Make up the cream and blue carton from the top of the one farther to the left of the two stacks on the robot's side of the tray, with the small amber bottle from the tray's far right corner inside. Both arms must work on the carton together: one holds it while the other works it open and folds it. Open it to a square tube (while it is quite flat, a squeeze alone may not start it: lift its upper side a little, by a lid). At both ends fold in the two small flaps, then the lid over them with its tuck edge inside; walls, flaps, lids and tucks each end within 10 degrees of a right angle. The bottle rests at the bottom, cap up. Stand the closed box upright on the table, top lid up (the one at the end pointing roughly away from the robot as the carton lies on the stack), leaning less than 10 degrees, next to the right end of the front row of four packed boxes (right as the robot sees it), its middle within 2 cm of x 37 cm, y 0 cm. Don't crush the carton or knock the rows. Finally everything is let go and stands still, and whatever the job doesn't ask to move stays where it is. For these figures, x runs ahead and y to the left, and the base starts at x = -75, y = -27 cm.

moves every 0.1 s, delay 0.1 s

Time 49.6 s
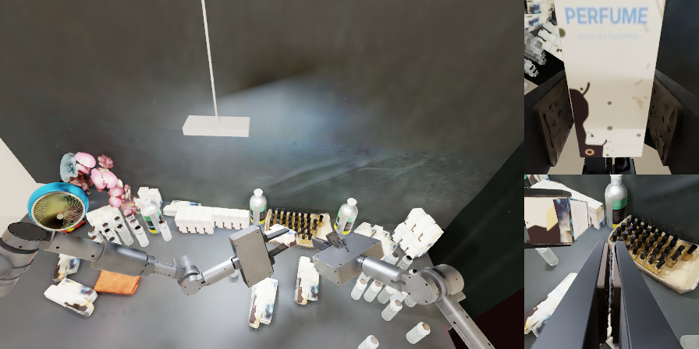C542 R542657355458557570587502550001e613624221 L524662362587499549471418550036e392601315 E500543

R532518547498514499507 L500500500490500495500
R531525554498516499507 L499501500480500488500
R527531556499516499505 L500501500471500483500
R521536556499516499506 L500500500463500479500
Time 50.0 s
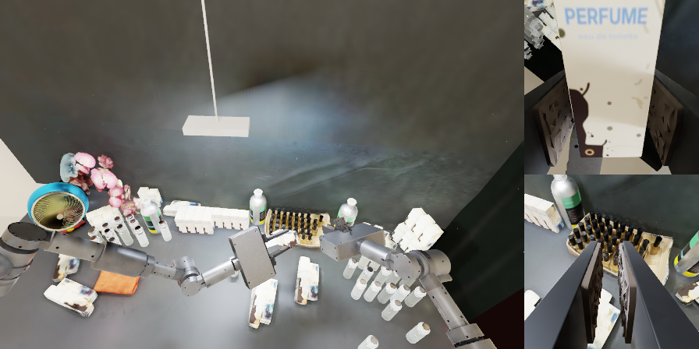C542 R557669377477560576596502528010e601628233 L524663361587500549460442571036e392600315 E500543

R518538555498516499505 L500500500458500476500
R513540553498516499507 L500500500457500476500
R510541551499515499505 L500500500458500476500
R506538545499513499505 L500501500458500476500
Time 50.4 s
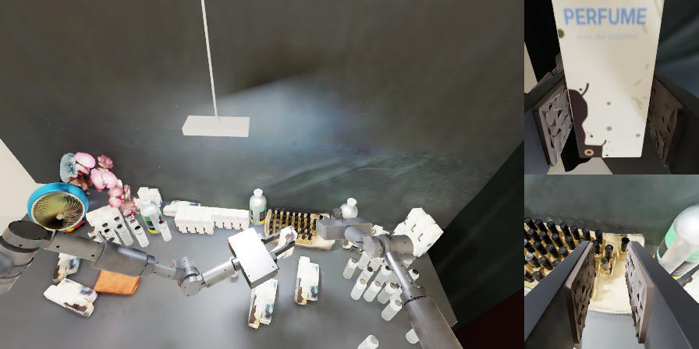C542 R564684397494562578600501507019e587628248 L525662361587500549451505587036e392600316 E500543

R505534540499512499500 L500501500457500475500
R503528533499510499500e484490544 L500500501457500475500
R501523528499508499500e492490541 L500500501458500476500
R503517523500505499500 L500500500458500476500
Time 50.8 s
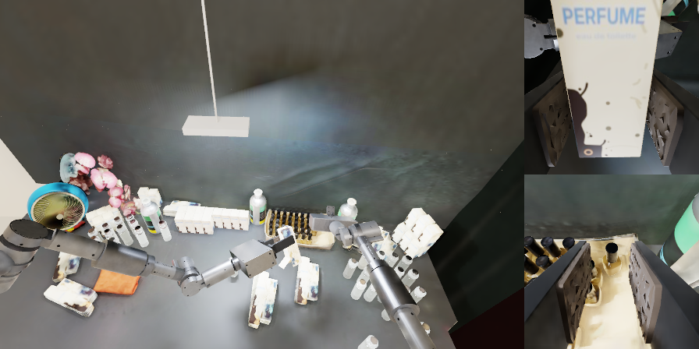C542 R567700413510564576599500487023e577624268 L525662361587500549470578554036e393600316 E500543

R502514518500504499500 L500500500457500475500
R502511512500504499505 L500501500457500475500
R500507509500502499505 L500501500458500476500
R500504505 L500500500462500479500
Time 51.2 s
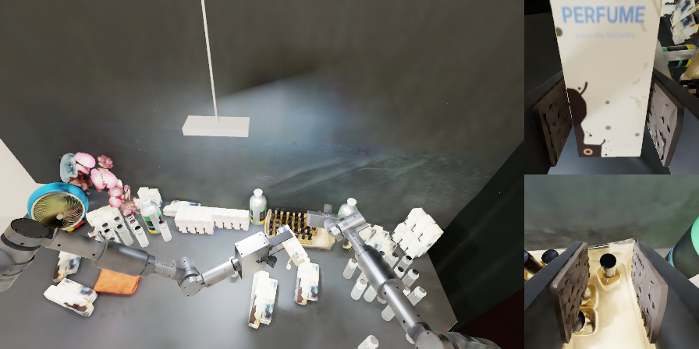C542 R568705418514564575598499482027e576620278 L524662361587500549505600492036e393599316 E500543

R501502503 L500500501467500481500
R500501502 L500500500478500487500
L500501500487500492500
L500500500494500496500
